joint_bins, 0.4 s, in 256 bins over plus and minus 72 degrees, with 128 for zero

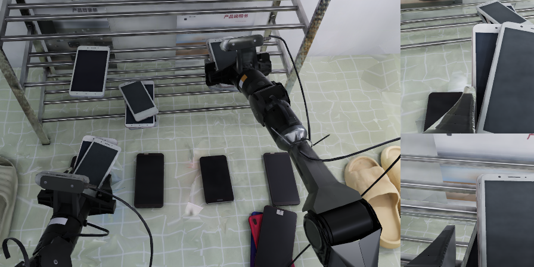R joints 13 117 -106 -10 17 11, 604 -168 251, 89 14 -44, 16 -99 2, 100. L joints -33 73 -35 -60 -23 48, 351 154 195, 90 -19 -40, -22 -98 -2, 77. Camera -2 5 903, 53 -11 -84, -10 -99 6

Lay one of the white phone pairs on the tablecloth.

128 128 128 129 128 127 255 105 136 137 120 102 116 154
